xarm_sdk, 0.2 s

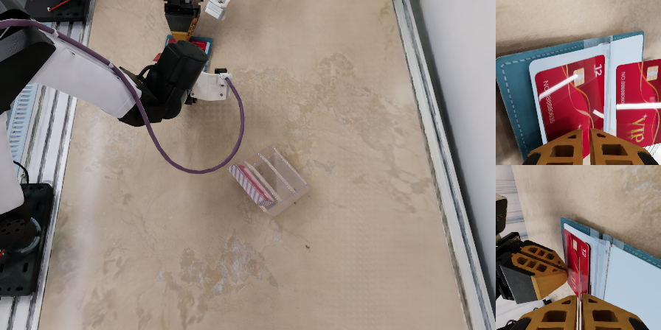R 278 42 50, 11 85 -52, -11 -50 -86, 0. L 262 127 32, -8 -66 -75, -17 -73 66, 0. Camera 382 -537 753, 2 44 -90, 100 -3 1
right.set_servo_cartesian([278.4, 42.0, 50.2, -121.1, 2.3, -8.8])
right.set_gripper_position(3)
left.set_servo_cartesian([261.6, 127.0, 32.2, 138.3, -2.8, -10.4])
left.set_gripper_position(0)

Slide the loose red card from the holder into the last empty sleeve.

right.set_servo_cartesian([283.7, 43.9, 50.1, -121.1, 1.7, -10.2])
right.set_gripper_position(0)
left.set_servo_cartesian([250.1, 129.1, 20.2, 138.3, 0.2, -10.4])
